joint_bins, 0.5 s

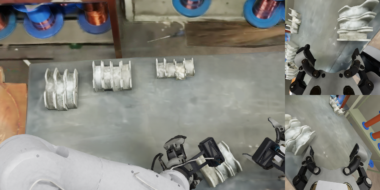R joints -4 2 -8 -113 -46 -21 -4, 441 -278 81, 63 63 -45, 77 -49 41, 121. L joints 140 89 -149 -115 -33 45 -21, 361 -88 77, 54 -28 -80, -77 -56 -32, 120. Camera 186 26 1081, 33 3 -94, 8 -100 0

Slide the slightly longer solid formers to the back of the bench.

118 121 118 125 120 148 122 255 139 148 140 149 120 122 143 255
